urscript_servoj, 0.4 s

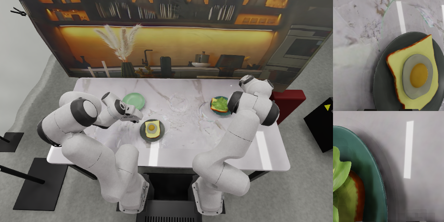R joints -29 50 -3 -89 31 116 -7, 572 -486 35, -3 52 -85, 2 -85 -52, 23. L joints 76 25 -60 -148 -9 143 84, 393 241 97, -14 -51 -85, -22 -82 53, 17. Camera -199 -8 1183, 53 3 -85, 2 -100 -2
servoj([-0.5054, 0.8774, -0.0468, -1.5513, 0.5471, 2.0253, -0.1269]) # right
rq_move(180) # right
servoj([1.3271, 0.4372, -1.0492, -2.5746, -0.1606, 2.4976, 1.4580]) # left
rq_move(200) # left

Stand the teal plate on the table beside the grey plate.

servoj([-0.4945, 0.8691, -0.0281, -1.5929, 0.5850, 2.0852, -0.1175]) # right
rq_move(178) # right
rq_move(196) # left
